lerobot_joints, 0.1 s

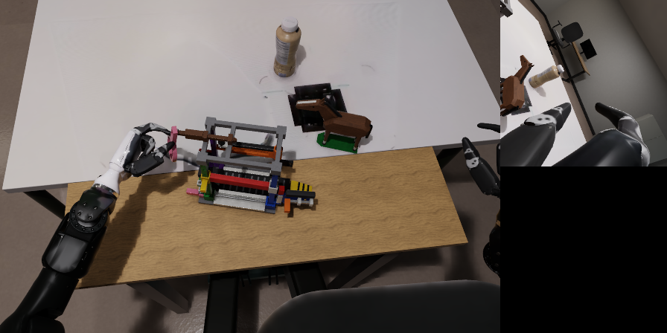R joints -10 -66 23 -23 5 6 -53, 427 -341 316, 85 52 -1, 25 -38 89, 26, tips -1 92 171, -1 139 178, -14 100 120, -32 100 120, -50 102 118. L joints -33 45 -30 8 -39 2 -1, 527 194 199, 21 -98 0, 98 21 6, 15, tips -1 104 162, -4 139 173, 7 102 116, 26 106 115, 44 111 111. Camera 117 64 872, 44 -3 -90, -8 -100 0
{"right_j1.pos": -9.7, "right_j2.pos": -66.0, "right_j3.pos": 22.7, "right_j4.pos": -22.7, "right_j5.pos": 5.3, "right_j6.pos": 6.0, "right_j7.pos": -52.8, "right_grip.pos": 26, "right_thumb_x.pos": -0.7, "right_thumb_y.pos": 91.8, "right_thumb_z.pos": 171.3, "right_index_x.pos": -1.4, "right_index_y.pos": 139.0, "right_index_z.pos": 178.5, "right_middle_x.pos": -14.3, "right_middle_y.pos": 100.1, "right_middle_z.pos": 119.8, "right_ring_x.pos": -32.0, "right_ring_y.pos": 99.9, "right_ring_z.pos": 119.6, "right_little_x.pos": -50.3, "right_little_y.pos": 102.4, "right_little_z.pos": 118.4, "left_j1.pos": -33.3, "left_j2.pos": 44.9, "left_j3.pos": -30.5, "left_j4.pos": 8.0, "left_j5.pos": -39.0, "left_j6.pos": 2.1, "left_j7.pos": -0.6, "left_grip.pos": 16, "left_thumb_x.pos": -1.1, "left_thumb_y.pos": 103.7, "left_thumb_z.pos": 162.1, "left_index_x.pos": -4.0, "left_index_y.pos": 138.6, "left_index_z.pos": 172.8, "left_middle_x.pos": 7.3, "left_middle_y.pos": 102.1, "left_middle_z.pos": 116.0, "left_ring_x.pos": 26.2, "left_ring_y.pos": 106.3, "left_ring_z.pos": 114.8, "left_little_x.pos": 44.2, "left_little_y.pos": 110.9, "left_little_z.pos": 111.4}

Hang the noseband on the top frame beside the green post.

{"right_j1.pos": -9.7, "right_j2.pos": -66.0, "right_j3.pos": 22.7, "right_j4.pos": -22.7, "right_j5.pos": 5.3, "right_j6.pos": 6.0, "right_j7.pos": -52.8, "right_grip.pos": 29, "right_thumb_x.pos": -0.7, "right_thumb_y.pos": 92.2, "right_thumb_z.pos": 171.2, "right_index_x.pos": -1.4, "right_index_y.pos": 138.8, "right_index_z.pos": 178.4, "right_middle_x.pos": -14.3, "right_middle_y.pos": 100.1, "right_middle_z.pos": 119.8, "right_ring_x.pos": -32.0, "right_ring_y.pos": 100.0, "right_ring_z.pos": 119.4, "right_little_x.pos": -50.3, "right_little_y.pos": 102.4, "right_little_z.pos": 118.4, "left_j1.pos": -33.7, "left_j2.pos": 44.7, "left_j3.pos": -30.6, "left_j4.pos": 8.5, "left_j5.pos": -39.0, "left_j6.pos": 2.1, "left_j7.pos": -0.7, "left_grip.pos": 0, "left_thumb_x.pos": -1.1, "left_thumb_y.pos": 103.5, "left_thumb_z.pos": 162.2, "left_index_x.pos": -3.9, "left_index_y.pos": 138.3, "left_index_z.pos": 172.8, "left_middle_x.pos": 7.3, "left_middle_y.pos": 102.1, "left_middle_z.pos": 116.0, "left_ring_x.pos": 26.2, "left_ring_y.pos": 106.3, "left_ring_z.pos": 114.8, "left_little_x.pos": 44.2, "left_little_y.pos": 110.9, "left_little_z.pos": 111.4}
